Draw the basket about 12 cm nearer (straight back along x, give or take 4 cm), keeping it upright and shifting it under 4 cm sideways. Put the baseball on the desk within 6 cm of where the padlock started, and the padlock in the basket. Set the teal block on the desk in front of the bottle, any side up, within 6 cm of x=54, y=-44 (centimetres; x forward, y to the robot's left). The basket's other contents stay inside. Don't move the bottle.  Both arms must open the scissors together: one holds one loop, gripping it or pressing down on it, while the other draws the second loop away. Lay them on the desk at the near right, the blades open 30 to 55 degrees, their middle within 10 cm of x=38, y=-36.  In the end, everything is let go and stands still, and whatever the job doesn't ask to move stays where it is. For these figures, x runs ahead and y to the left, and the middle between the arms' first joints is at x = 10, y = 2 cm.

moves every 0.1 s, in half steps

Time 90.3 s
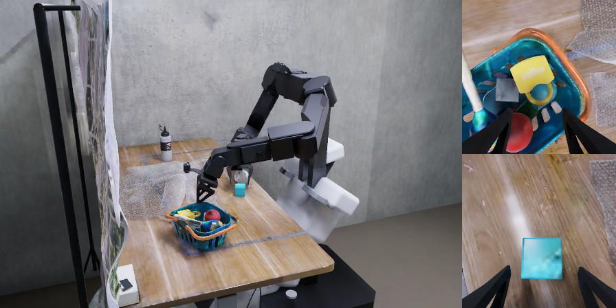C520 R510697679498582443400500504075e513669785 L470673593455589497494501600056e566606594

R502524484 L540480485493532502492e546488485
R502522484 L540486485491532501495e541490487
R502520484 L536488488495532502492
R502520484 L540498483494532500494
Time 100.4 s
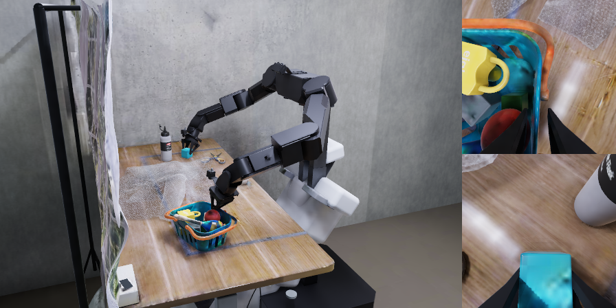C520 R436701796469582452415499553045e513626843 L485685597461589526571511570023e568608593

R502506501
hold
hold
hold
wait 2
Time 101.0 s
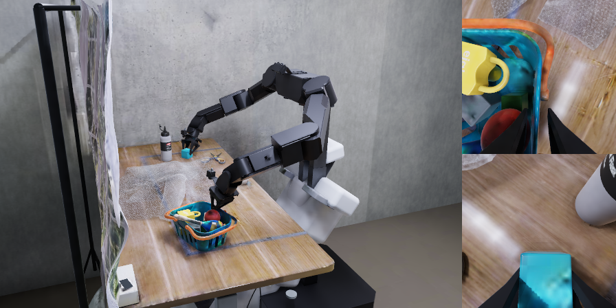C520 R436702796469582452415499553045e513626843 L485685597461589526571511570023e568608593

hold
hold
R499500502500500500526 L500500500500500500476
R500500500500500500526 L500500500500500500476
R499500502500500500522 L500500500500500500490
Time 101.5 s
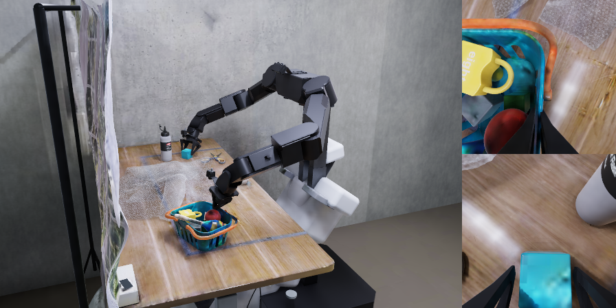C520 R436702796469582452415500553067e513626843 L485685597461589525571511570005e568608593

L499500502501500498495
L499500502501500498495
L500500500500500500495
hold
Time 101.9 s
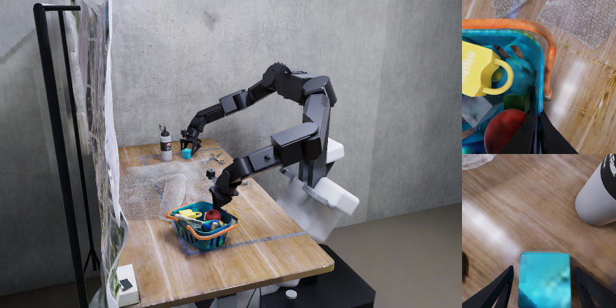C520 R436702796469582452415500553068e513625843 L485685597462589526571511570005e568608593

R505484508 L508500501
R511470517 L514500503
R521452525 L530500507
R528438534 L548502509
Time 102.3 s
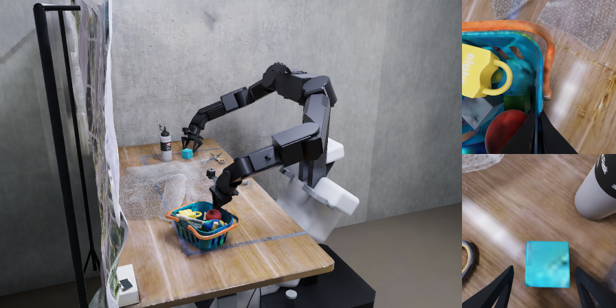C520 R439697800471582451415501553068e515622846 L486685598461589525571512570005e570608593

R518454520 L544502503
R525452503 L542502503
R539444497 L542500507
R552448491500492500500 L550500508
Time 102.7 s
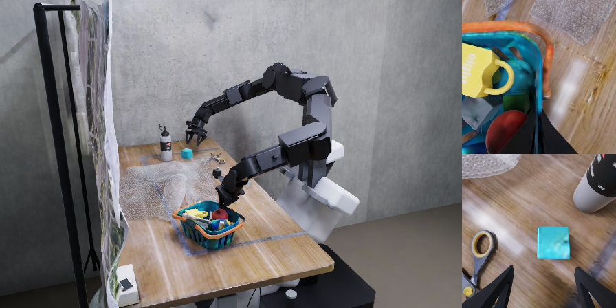C520 R445689803470582452416501554068e519612852 L491685599461589525571511570005e576607591

R538440501503496503500 L556500505
R539442493 L559500509
R535464487498492499500 L566500511
R517482489500494500500 L564502511
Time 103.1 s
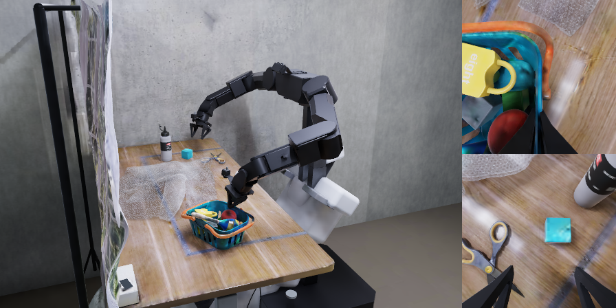C520 R450680805470583453415499553068e523601856 L500685600461589525570512570005e584605590

R500492489 L548500509
R503494486 L539500510
R502494488 L537500509
R504494489 L541500509
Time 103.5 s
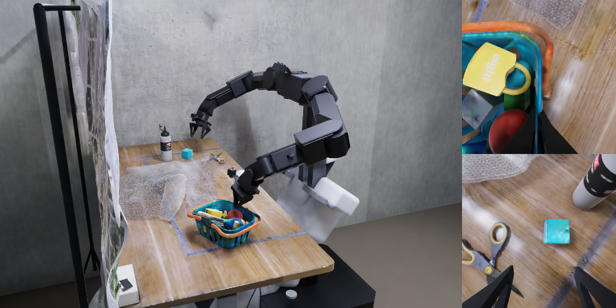C520 R450680804470583453415499553068e523600856 L505685601461589525571512570005e588604589

R503496491 L538500507
R504500495 L532500505
L530502507
L530502505
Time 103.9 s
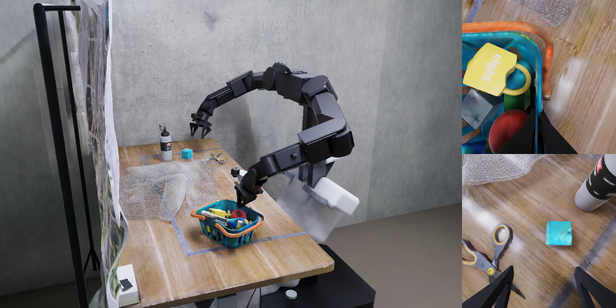C520 R450679804470583452415499552068e523600856 L508685602461588525571512570004e591603589

L532502505
L533502504
L526502503
L521502501
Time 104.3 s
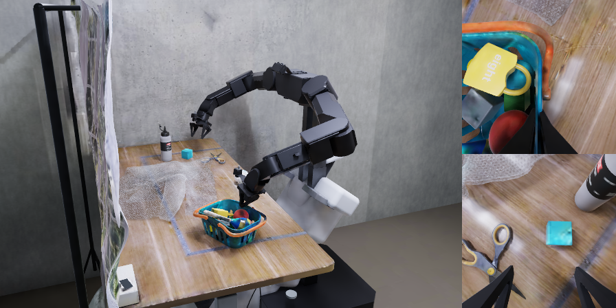C520 R450679803470583452415499553068e523600856 L510685602461588525571512570004e593602589

L516502502
L516502502
L516502502
L516500502
L515502501
